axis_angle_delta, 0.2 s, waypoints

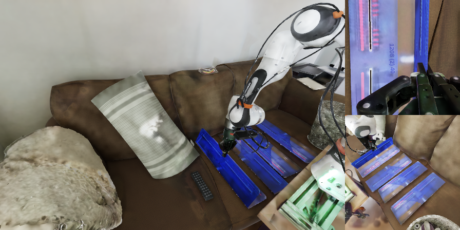R 374 128 155, -23 25 -94, 9 97 23, 4. Camera 2 738 883, 68 -44 -59, -51 -86 5

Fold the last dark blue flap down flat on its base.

position: -0.4 -0.9 -0.7; rotation: 1.00 -0.08 -0.01 8.1; gripper: 0.0
